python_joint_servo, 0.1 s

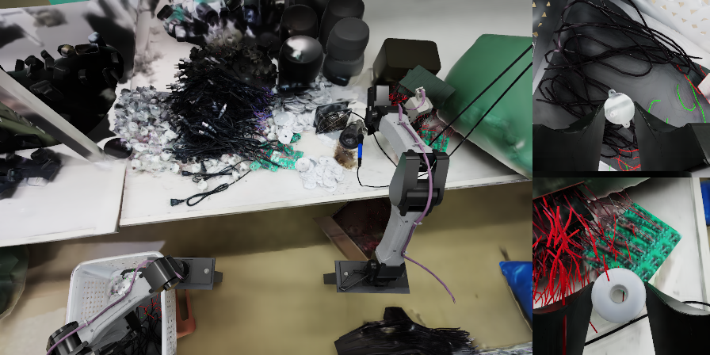R joints 1 124 97 -39 65 60, 468 -446 112, 18 -90 -39, -97 -23 7, 57. L joints 132 175 65 61 1 2, -256 602 -318, -42 51 -75, 77 63 0, 33. Camera -31 16 920, 37 2 -93, 2 -100 -2
right.servo_j([0.011, 2.161, 1.688, -0.682, 1.138, 1.040])
right.gripper.move(0.057)
left.servo_j([2.297, 3.056, 1.128, 1.072, 0.025, 0.035])
left.gripper.move(0.033)

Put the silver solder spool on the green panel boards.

right.servo_j([0.000, 2.194, 1.755, -0.751, 1.220, 1.133])
right.gripper.move(0.016)
left.servo_j([2.313, 3.139, 1.204, 1.091, 0.002, -0.006])
left.gripper.move(0.000)
